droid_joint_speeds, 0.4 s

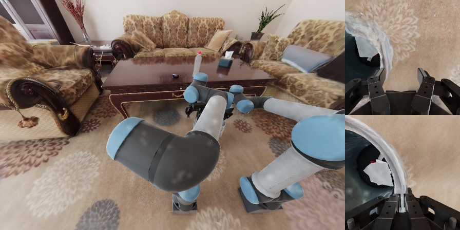R joints -177 -88 111 -113 -90 -7, 470 -92 337, 0 0 -100, 17 -99 0, 4. L joints -209 -102 109 -96 -90 -219, 416 174 435, -1 0 -100, -17 99 1, 56. Camera -164 341 970, 74 -2 -67, -1 -100 2

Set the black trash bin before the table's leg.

[-0.01, 0.00, 0.00, 0.00, 0.00, -0.01, 1.00, 0.00, 0.00, 0.00, 0.00, 0.00, 0.00, 0.34]
